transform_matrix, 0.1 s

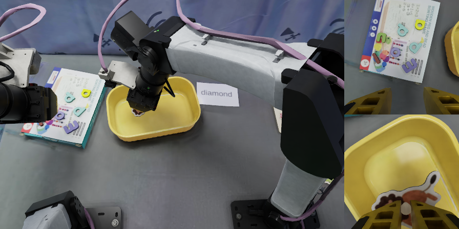R 269 82 99, 6 30 -95, 95 -30 -4, 8. L 216 276 187, 42 0 -91, 1 -100 1, 32. Camera -25 33 625, 44 -5 -90, -5 -100 3
right matrix: 0.296 0.953 0.058 0.269 0.905 -0.300 0.301 0.082 0.304 -0.037 -0.952 0.099; gripper: 0.008
left matrix: 0.908 0.010 0.418 0.216 0.011 -1.000 -0.001 0.276 0.418 0.006 -0.908 0.187; gripper: 0.032

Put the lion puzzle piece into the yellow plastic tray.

right matrix: 0.283 0.955 0.090 0.272 0.901 -0.297 0.315 0.105 0.328 -0.008 -0.945 0.103; gripper: 0.000
left matrix: 0.908 0.010 0.419 0.216 0.011 -1.000 -0.002 0.275 0.419 0.006 -0.908 0.187; gripper: 0.033
